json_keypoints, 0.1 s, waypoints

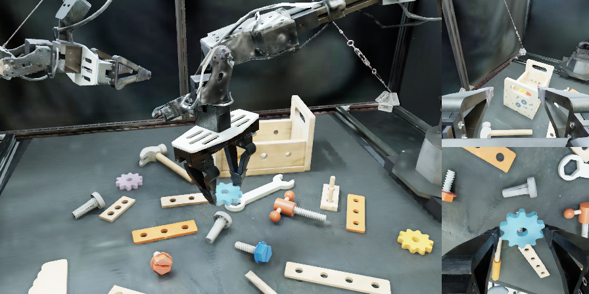R -53 -7 103, 0 -3 -100, 59 -81 3, 51. L 168 112 236, 41 -89 -22, -90 -43 8, 61. Camera -589 108 469, 87 -18 -47, -20 -98 0
{"right": {"points": [-52.5, -3.3, 222.5, -73.5, 21.6, 101.6, -31.7, -36.0, 103.4]}, "left": {"points": [118.9, 218.3, 262.0, 131.1, 94.3, 238.9, 204.1, 129.4, 232.1]}}

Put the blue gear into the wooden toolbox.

{"right": {"points": [-16.6, -25.7, 237.5, -31.2, -3.2, 117.2, -2.8, -51.8, 117.8]}, "left": {"points": [118.5, 218.2, 262.0, 130.7, 94.3, 238.8, 203.7, 129.3, 232.2]}}
